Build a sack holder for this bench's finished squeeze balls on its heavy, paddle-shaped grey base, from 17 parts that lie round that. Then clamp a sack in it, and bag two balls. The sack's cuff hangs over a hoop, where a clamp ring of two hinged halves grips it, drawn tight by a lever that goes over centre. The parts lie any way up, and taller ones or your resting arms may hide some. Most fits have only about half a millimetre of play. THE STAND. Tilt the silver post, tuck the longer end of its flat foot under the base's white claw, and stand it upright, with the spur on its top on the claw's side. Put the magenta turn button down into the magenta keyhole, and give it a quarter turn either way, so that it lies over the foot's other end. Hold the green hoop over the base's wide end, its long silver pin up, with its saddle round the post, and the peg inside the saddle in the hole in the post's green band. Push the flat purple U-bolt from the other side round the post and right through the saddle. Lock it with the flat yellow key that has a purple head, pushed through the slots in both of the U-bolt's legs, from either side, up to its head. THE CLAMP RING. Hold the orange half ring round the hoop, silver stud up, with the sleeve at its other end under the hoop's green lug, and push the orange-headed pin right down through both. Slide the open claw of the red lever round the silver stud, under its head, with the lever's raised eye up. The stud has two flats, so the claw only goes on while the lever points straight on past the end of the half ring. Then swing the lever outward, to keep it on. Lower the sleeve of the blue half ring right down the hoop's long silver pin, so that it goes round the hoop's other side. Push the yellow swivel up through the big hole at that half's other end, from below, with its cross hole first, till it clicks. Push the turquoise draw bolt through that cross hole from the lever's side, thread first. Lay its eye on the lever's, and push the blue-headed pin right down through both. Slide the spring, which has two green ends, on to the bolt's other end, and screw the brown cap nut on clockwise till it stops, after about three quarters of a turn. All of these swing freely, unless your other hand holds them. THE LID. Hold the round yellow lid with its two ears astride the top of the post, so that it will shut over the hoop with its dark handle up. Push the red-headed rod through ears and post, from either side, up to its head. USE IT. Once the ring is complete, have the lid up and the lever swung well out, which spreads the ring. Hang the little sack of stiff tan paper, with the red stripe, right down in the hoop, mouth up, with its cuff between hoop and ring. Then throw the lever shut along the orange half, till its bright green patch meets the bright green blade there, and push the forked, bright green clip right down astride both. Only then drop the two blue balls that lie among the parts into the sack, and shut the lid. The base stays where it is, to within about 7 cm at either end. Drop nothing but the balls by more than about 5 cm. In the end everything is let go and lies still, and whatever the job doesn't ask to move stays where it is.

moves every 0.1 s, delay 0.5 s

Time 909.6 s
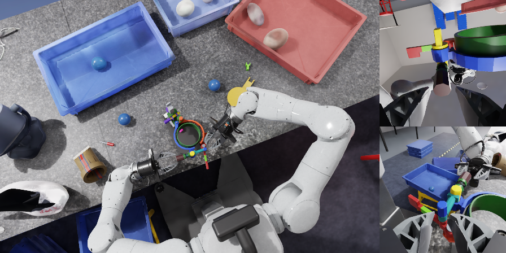C576 R518767293440553440428497569023e608686294 L482774278593475526469483593033e425742199

R509505513497512496510 L494503507489495497500
R506503507498507498500 L497502504494497498500
R505503507498508498500 L498502504493497498500
R506505510497511497500 L497502508490495497500
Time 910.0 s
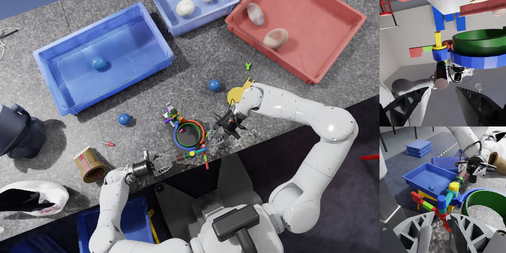C576 R521765297438553442431498572032e611686292 L477775278593476529467487594030e425743197

R508505511497512497500 L496503507489495497500
R509505512497512497500 L497503507489496496500
R508505512497512497500 L496503507489495496500
R508505511497512497500 L496503507489495497500
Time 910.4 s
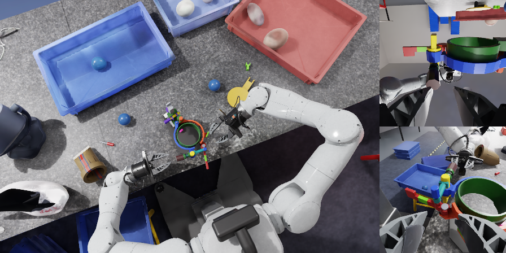C576 R523766301433554449442504581042e615686290 L475776281590477537462500592027e425742195

R508505511497512496500 L496502507489495497500
R508505511497513496500 L497502508489495496500
R507504511497512497500 L497501508490496496500
R508504511497512497500 L496502508490495496500
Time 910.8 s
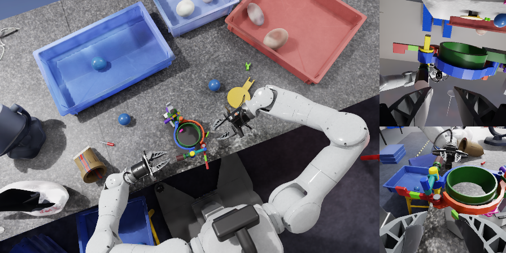C576 R526768305428555458455509589042e620687288 L474777284586480546456515589027e424741193

R508505512497512497500 L495501509490494495500
R507504510497512497500 L496502507490495495500
R508505511497512497500 L497503507490495495500
R508504511497512497500 L496503508490494495500
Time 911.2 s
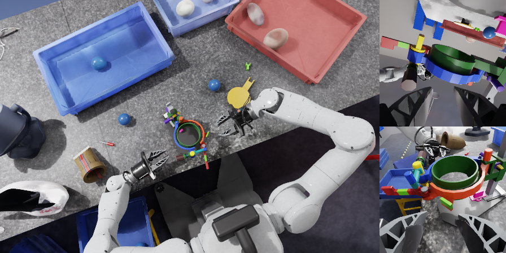C576 R530770311424557470475516595042e625688284 L472779287581485556451534580027e423739190

R508505511497512497500 L497502507490495495500
R507504510498511497500 L497502507491495495500
R507505511497512497500 L496502508491494494500
R507504511497512497500 L497503507491494494500
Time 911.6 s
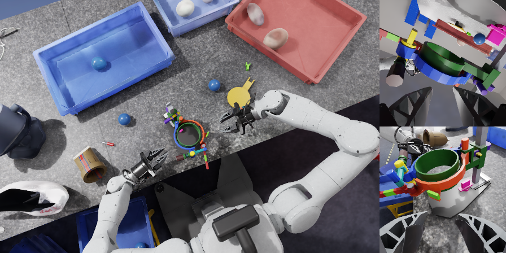C576 R533772316422560482493521598042e629690281 L470781291575488565448549570027e422737188

R507505511497512497500 L497503507491494494500
R507504511497512497500 L496503507491494493500
R507505510497511497500 L497503507491494494500
R507505510497511497500 L497503507491493494500
